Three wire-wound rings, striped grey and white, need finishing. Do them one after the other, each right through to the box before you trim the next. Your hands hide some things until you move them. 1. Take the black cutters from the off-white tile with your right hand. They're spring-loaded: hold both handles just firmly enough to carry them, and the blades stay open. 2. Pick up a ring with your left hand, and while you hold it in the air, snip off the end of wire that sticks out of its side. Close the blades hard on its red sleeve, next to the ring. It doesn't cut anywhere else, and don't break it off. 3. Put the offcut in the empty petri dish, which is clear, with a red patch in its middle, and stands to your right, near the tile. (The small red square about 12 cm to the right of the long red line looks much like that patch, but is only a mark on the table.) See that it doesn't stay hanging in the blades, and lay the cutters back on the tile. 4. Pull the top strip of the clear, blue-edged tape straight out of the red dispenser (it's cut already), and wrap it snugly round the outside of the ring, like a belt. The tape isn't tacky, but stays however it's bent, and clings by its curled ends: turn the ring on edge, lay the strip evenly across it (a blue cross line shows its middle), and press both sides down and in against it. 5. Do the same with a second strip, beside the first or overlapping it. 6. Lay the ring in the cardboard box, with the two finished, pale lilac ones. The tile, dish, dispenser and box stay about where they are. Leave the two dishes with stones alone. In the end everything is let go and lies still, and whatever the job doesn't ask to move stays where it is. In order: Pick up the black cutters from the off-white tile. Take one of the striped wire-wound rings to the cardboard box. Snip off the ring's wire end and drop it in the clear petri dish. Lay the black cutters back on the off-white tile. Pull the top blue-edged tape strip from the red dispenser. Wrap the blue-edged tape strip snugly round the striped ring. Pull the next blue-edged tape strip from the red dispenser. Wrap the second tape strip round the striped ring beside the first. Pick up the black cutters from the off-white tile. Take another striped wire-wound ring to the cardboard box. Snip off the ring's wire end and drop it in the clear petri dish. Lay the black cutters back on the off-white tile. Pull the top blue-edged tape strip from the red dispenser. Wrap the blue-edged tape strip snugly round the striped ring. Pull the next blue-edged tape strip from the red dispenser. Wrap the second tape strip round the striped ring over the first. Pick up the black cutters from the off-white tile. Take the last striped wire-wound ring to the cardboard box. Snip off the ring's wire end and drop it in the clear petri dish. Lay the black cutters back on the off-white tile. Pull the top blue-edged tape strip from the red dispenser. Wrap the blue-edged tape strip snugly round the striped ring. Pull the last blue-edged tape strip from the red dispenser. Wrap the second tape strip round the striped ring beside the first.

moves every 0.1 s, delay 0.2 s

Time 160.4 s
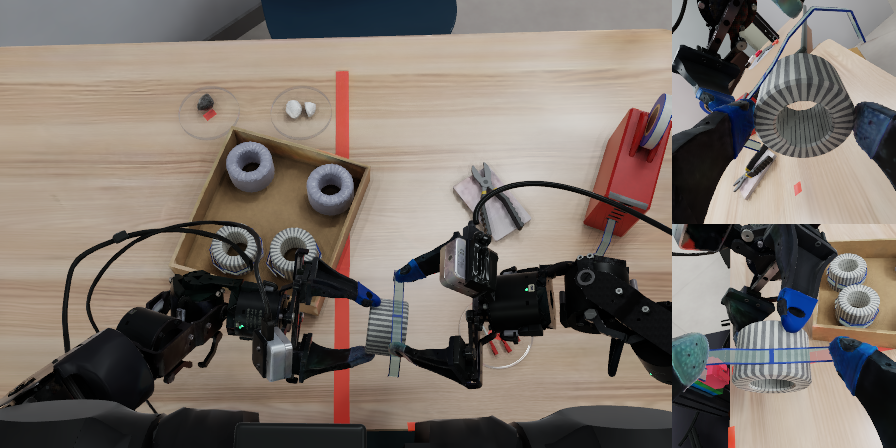C567 R507670295408540505513516598077e583621255 L507679293599500485489570430062e433644264

R502519494 L501498501
R503514497 L500498502
R502509498500500498513 L500498502
R502507499500500498513 L500498501
R501508498499500499495
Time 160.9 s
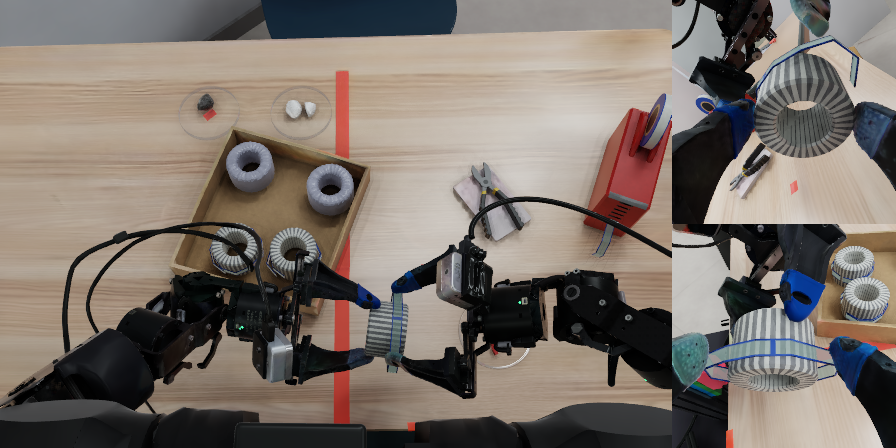C567 R507675294408540505513517598083e582622257 L507679293599500485489570429062e433644264

R500509497499500499488
R501510496499500499482
R501510496499500499489
R501509496499500499494
R500509495499500499489
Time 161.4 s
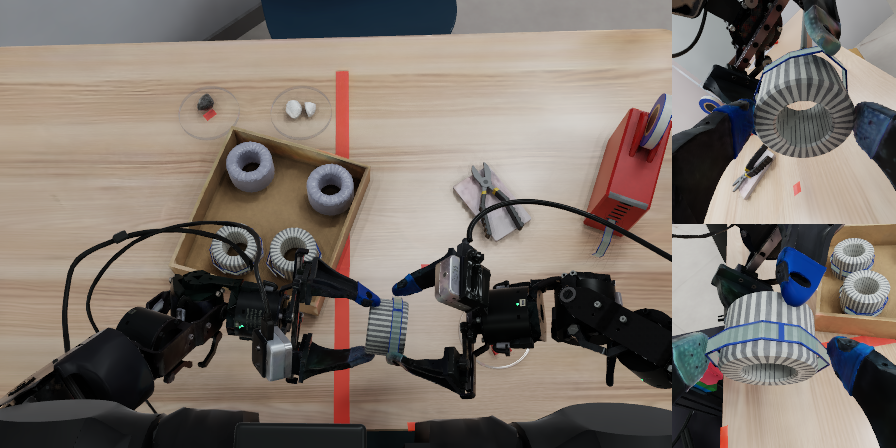C567 R508678294409540506513516598069e582623257 L507678293599500485489570429062e433644264

R500510495499500499490
R501509495499500499493
R502507495 L501498499
R502507495 L501498499
R502507495 L501498499
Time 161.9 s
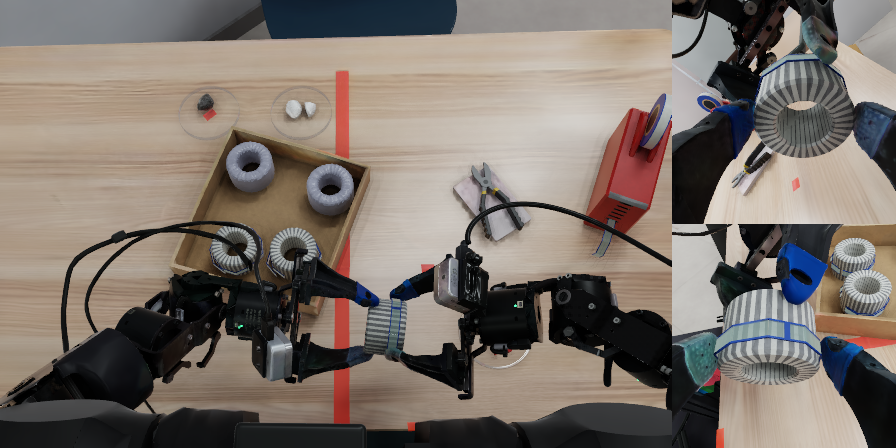C567 R507679294408539505513516598063e581624258 L507679293599501485489570430062e433644264

R502507495498501498506 L501498499
R502507495 L501498499
R502506496 L501498500
R502505497 L501497500
R502505497 L501497501
R502505497499500498518 L501497501
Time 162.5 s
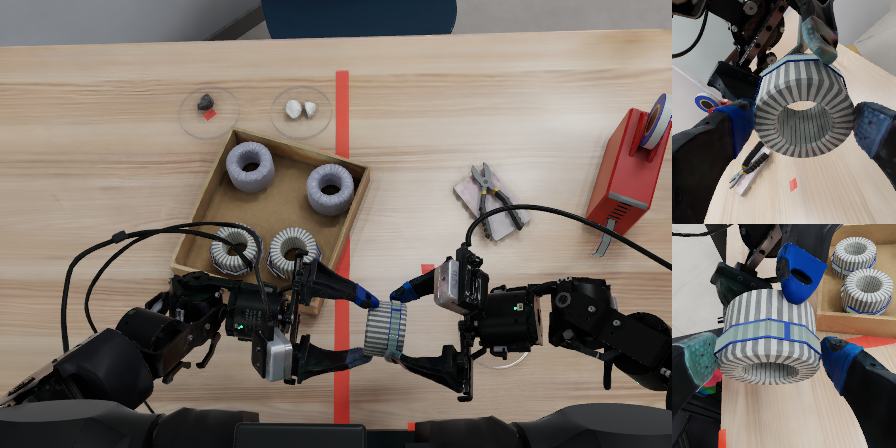C567 R507679294408539506513517598063e581624257 L507680293599502485488570429062e433644264

R502505497499500498518 L501497501
R501502497499500500511 L500503501
R499497499 L497509501500499504490
R506488499 L497507501500499504490
R512478499 L498505501
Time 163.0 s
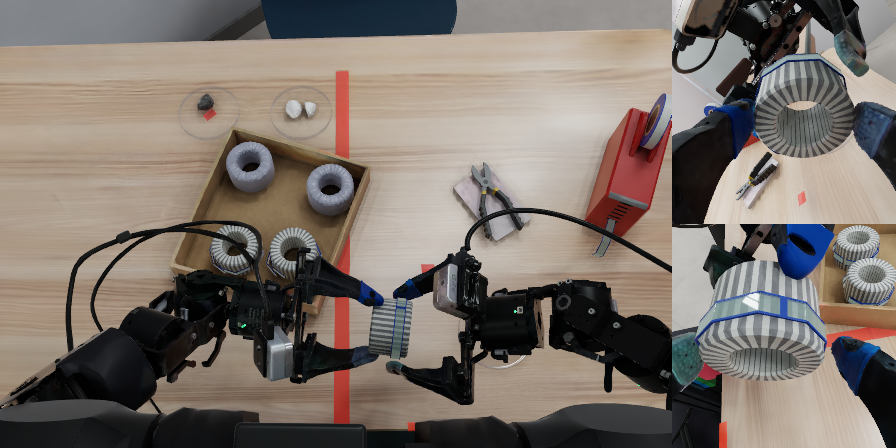C567 R508681293409542505514517598080e582623257 L508677293599497484491571430062e434644264

R524476504499505499500 L498503500
R529478509498509497500 L499502499
R524486507499508497500
R521498508498510497495 L500502503499497500490
R522506512496515496495 L502501506498493500490
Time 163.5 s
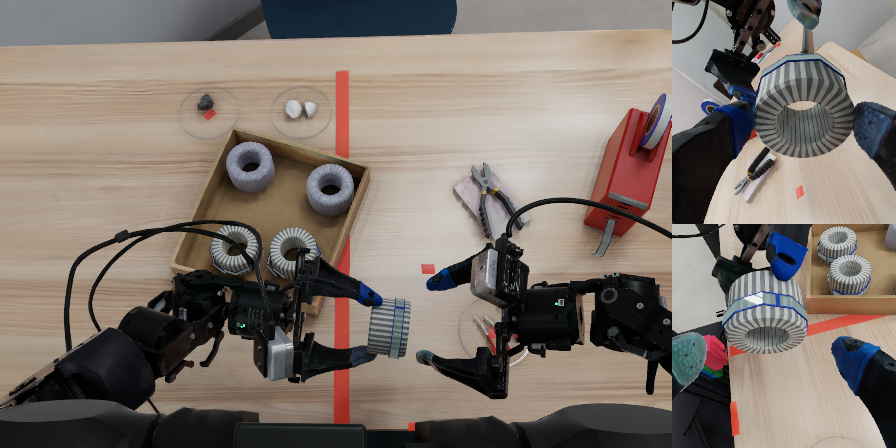C567 R519673295412545512523519596080e586615254 L508678293599499485490571430062e434644263

R527509515495518495493 L504500510497487499490
R529511515494518494500 L506499511497484498490
R529511515494519494494 L506499512497483498490
R529510515495519494495 L506499513497483498490
R529510514495518494493 L506498513497483498490
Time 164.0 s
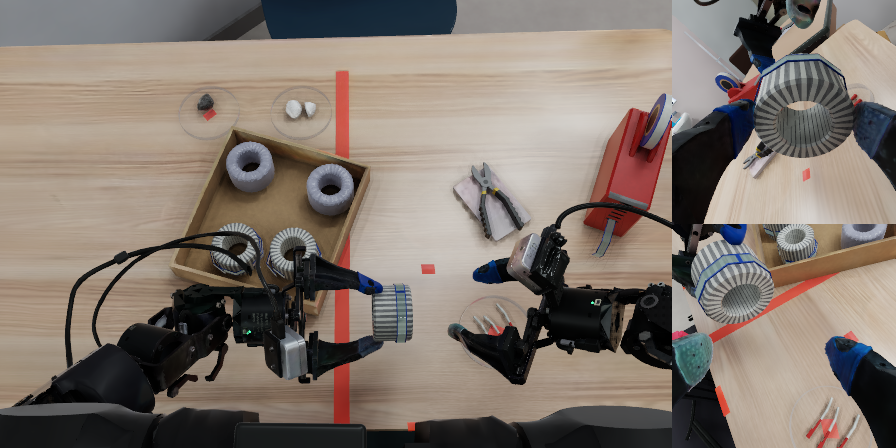C567 R530677302422553533551524582070e588610251 L509679299600500506505568426062e434645259

R529511514495518494495 L507498513497483498490
R529511514495518494494 L508497512497483497490
R529510514495518494500 L507497513497483497490
R529509515495518495493 L507498513496483497490
R529509515495518495495 L506498513497483497490
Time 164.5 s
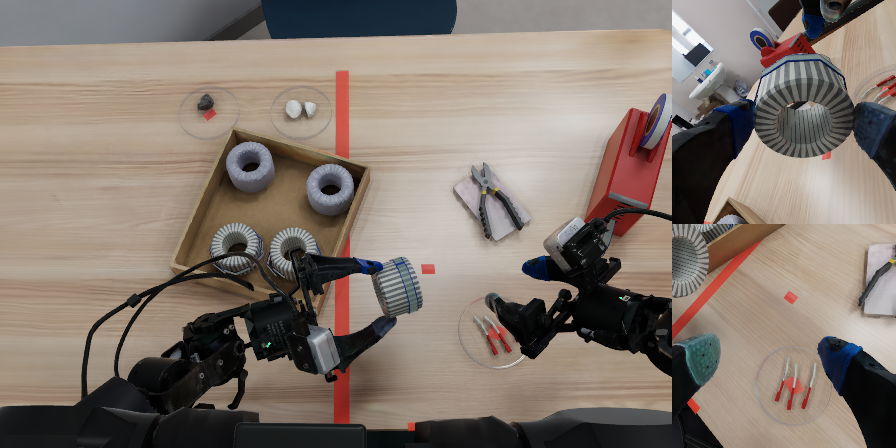C567 R545683309441564550577525559061e589608250 L511680306594500535527564428062e436647252

R529510515495518494493 L506497510498486497490
R528509516495518494495 L505497507498489498490
R527508517496518495493 L503497504499494499490
R527507519497518495500 L502497502
R527506520497518495494 L501497501
